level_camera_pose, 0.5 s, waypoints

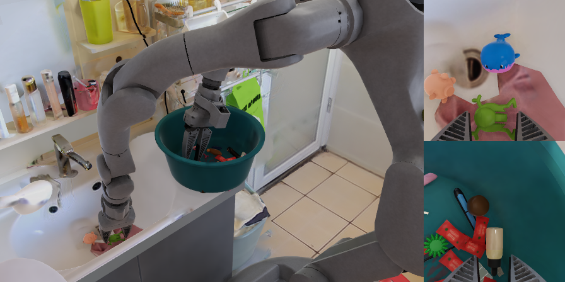R -63 781 1048, -25 95 -18, -78 -31 -55, 34. L -304 991 913, -19 94 28, 91 6 42, 52. Base. Camera 876, 0 57 82, 100 0 0
R484695512475595482422469445034 L424748478481594528591506542052 B500500500

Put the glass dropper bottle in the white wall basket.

R480705511474595482423469445035 L424748478481594528591506542069
